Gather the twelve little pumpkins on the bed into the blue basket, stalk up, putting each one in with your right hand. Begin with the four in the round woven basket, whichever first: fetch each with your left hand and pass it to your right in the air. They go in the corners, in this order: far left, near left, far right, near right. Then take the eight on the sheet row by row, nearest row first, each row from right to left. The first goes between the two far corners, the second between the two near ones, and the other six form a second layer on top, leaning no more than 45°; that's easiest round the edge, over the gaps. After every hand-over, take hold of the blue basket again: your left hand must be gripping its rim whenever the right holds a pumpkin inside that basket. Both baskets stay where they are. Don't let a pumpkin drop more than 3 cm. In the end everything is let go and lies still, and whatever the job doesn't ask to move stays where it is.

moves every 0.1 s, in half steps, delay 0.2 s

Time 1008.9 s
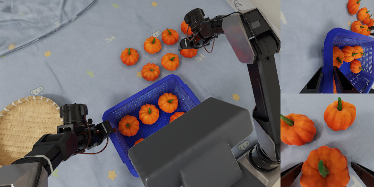C568 R560682383495595530599500515093 L477665283547584527573446542017

R497502498502500501460
R497500498500500500460
R498500496500500500460
R497502498500500500460
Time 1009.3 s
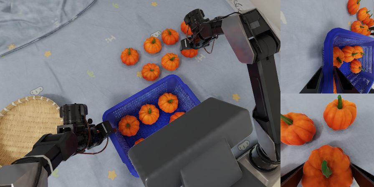C568 R560682383495595531599501515075 L477665283547584527573446542017

R497500498500500500460
R497482498
R497466498
R496440502
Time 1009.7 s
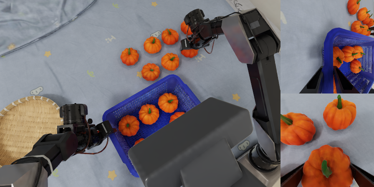C568 R560682383495595530599500515075 L477665283547584527573446542017

R494418506
R496410507
R496408507
R495442504
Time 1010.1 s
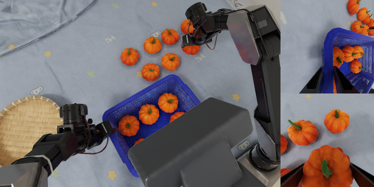C568 R559672382496596529599500514075 L477665283547584527573446542017

R497472505
R499494502
R500500500
hold
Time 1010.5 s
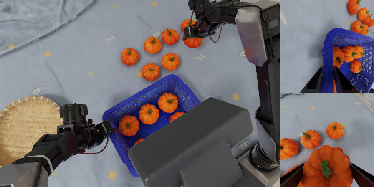C568 R559662382495595531599501515075 L477665283547584527573446542017

hold
R496478491
R494456480
R484446462
R475448449
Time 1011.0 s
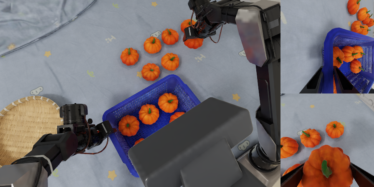C568 R559662381496596529599500514075 L477665283547584527573446542017

R470464435
R470474430
R471482428
R471484428
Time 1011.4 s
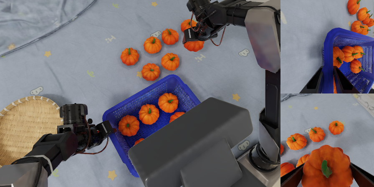C568 R555654369496595530599500514075 L477665283547584527573446542017

R471488428
R471490428
R471494428
R471496428
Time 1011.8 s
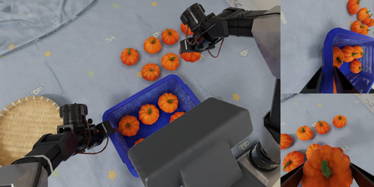C568 R550653356496595530599500514075 L477665283547584527573446542017

R471496428
R472496427
R474496428
R471498428
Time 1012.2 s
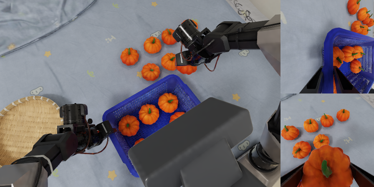C568 R545653344496595530599500513075 L477665283547584527573446542017

R471498428
R471498428
R474498428
R474500428
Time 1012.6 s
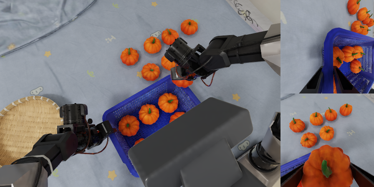C568 R539653329495595531599500513075 L477665283547584527573446542017

R475500426
R475502426
R475504426
R475506426
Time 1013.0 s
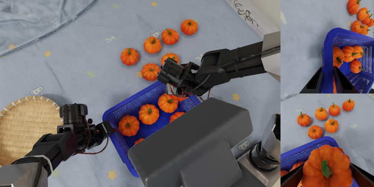C568 R534652316494595531599502513075 L477665283547584527573446542017

R474510428499494497490
R474512428
R473516429
R475520430
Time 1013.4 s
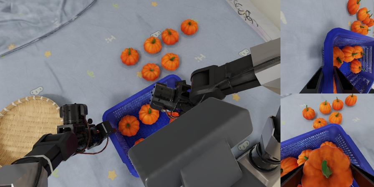C568 R530654302495595531599501513075 L477665283547584527573446542017

R475530433
R476536436
R480548445
R483556452
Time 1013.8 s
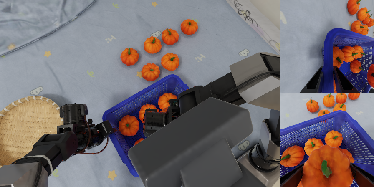C568 R526657291495595530599501514075 L477665283547584527573446542017

R494562468
R500560481
R504550490
R503530495
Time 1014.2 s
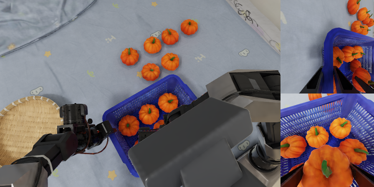C568 R522669283494595530599502514075 L477665283547584527573446542017

R504524498
R503524499
R504524500
R504522500
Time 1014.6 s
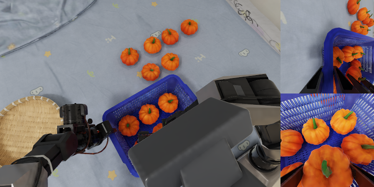C568 R522673282494595530599501515075 L477665283547584527573446542017

R502520501
R503518499
R504518500
R504516500
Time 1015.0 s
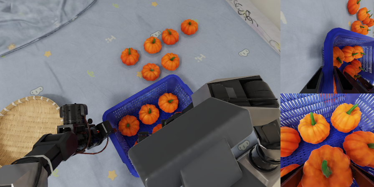C568 R522677282494595531599501515075 L477665283547584527573446542017

R504512500500500500514
R503506499500500500511
R503502499500500500508
hold
